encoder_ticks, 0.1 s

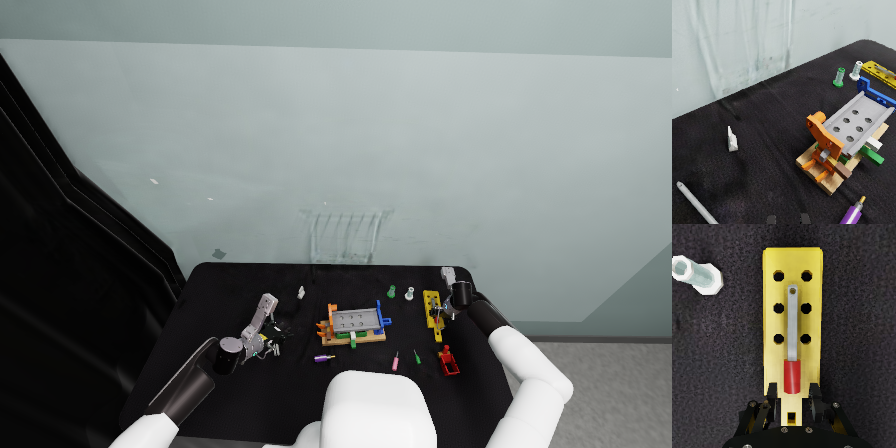R joints 78 41 -96 -58 119 52 -28, 580 -324 59, 29 1 -96, -1 -100 -1, 29. L joints 18 71 -3 -123 -65 34 -2, 432 234 178, 66 -42 -62, -54 -84 0, 23. Camera -79 65 1197, 70 2 -71, 5 -100 3
2930,2518,960,1384,3400,2634,1727,29,2258,2852,2010,648,1309,2437,2030,23

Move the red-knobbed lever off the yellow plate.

2918,2496,954,1416,3382,2628,1750,30,2258,2852,2010,648,1309,2437,2030,23
